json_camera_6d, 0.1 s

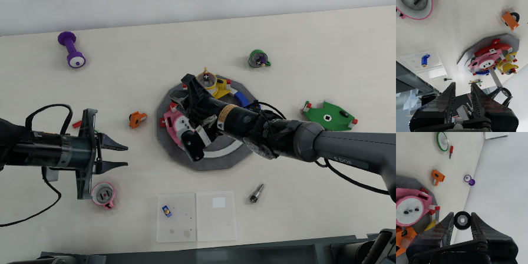R -41 -67 618, -70 -32 64, -33 -65 -69, 29. L -159 49 581, 64 14 75, -1 -98 19, 27. Camera 695, -4 -43 -90
{"right": {"position": [-0.041, -0.067, 0.618], "rotation": [-0.631, 0.694, -0.348, -0.330, -0.645, -0.689], "gripper": 0.029}, "left": {"position": [-0.159, 0.049, 0.581], "rotation": [-0.764, 0.132, 0.631, -0.012, -0.982, 0.190], "gripper": 0.027}}

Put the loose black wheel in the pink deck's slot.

{"right": {"position": [-0.063, -0.028, 0.618], "rotation": [-0.531, 0.768, -0.358, -0.327, -0.576, -0.749], "gripper": 0.000}, "left": {"position": [-0.152, 0.042, 0.580], "rotation": [-0.704, 0.274, 0.655, -0.097, -0.951, 0.293], "gripper": 0.028}}
